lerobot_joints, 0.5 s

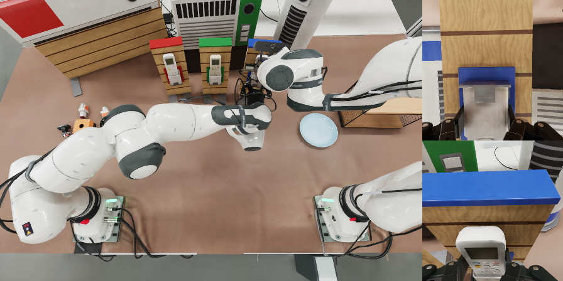R joints 31 4 5 -128 -74 148 105, 544 -181 250, 72 -8 -69, -12 -99 -1, 48. L joints -63 63 -5 -67 113 113 48, 541 -181 169, 99 -12 -6, 12 99 1, 55. Camera -53 22 929, 36 1 -93, 0 -100 -1
{"right_j1.pos": 31.4, "right_j2.pos": 4.2, "right_j3.pos": 5.2, "right_j4.pos": -127.7, "right_j5.pos": -73.5, "right_j6.pos": 148.1, "right_j7.pos": 105.1, "right_grip.pos": 54, "left_j1.pos": -62.8, "left_j2.pos": 62.6, "left_j3.pos": -4.9, "left_j4.pos": -67.0, "left_j5.pos": 113.0, "left_j6.pos": 113.4, "left_j7.pos": 48.3, "left_grip.pos": 62}

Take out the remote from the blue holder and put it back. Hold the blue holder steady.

{"right_j1.pos": 31.8, "right_j2.pos": -2.3, "right_j3.pos": 5.5, "right_j4.pos": -126.4, "right_j5.pos": -61.3, "right_j6.pos": 144.8, "right_j7.pos": 91.6, "right_grip.pos": 10, "left_j1.pos": -62.8, "left_j2.pos": 62.5, "left_j3.pos": -4.9, "left_j4.pos": -67.2, "left_j5.pos": 113.1, "left_j6.pos": 113.4, "left_j7.pos": 48.0, "left_grip.pos": 17}
